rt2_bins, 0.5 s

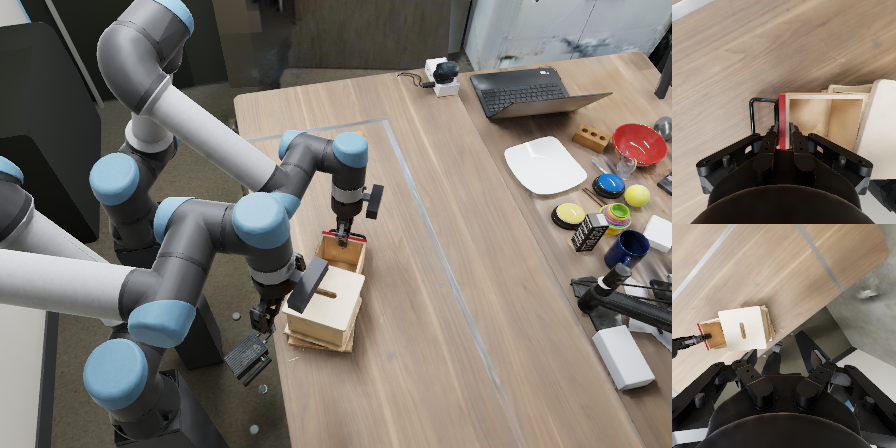R 333 -244 321, 3 1 -100, -65 -76 -2, 85. L 520 26 95, -8 -13 -99, -45 -88 15, 15. Camera 325 -704 1220, 13 56 -82, 97 -23 0

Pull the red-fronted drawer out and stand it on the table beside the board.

0 128 128 128 128 128 128 0 137 142 128 128 128 128 254
